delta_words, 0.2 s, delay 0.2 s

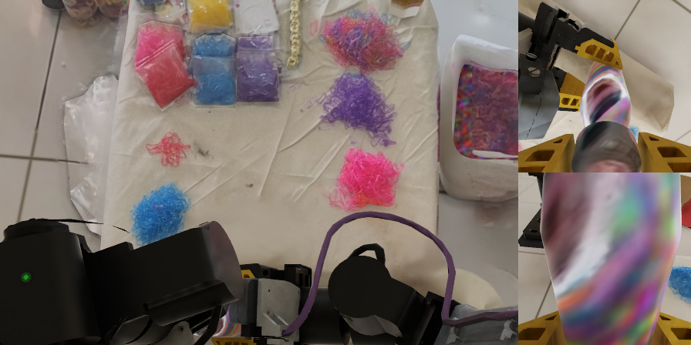R -49 791 99, -95 32 6, 4 -9 99, 45. L -77 687 88, 26 96 9, -85 27 -45, 38. Camera 1080, -1 95 31, 100 1 0

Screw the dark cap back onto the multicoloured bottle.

R down 1 near 6 tipnear 1 ccw 1 open 46 L right 0 close 38
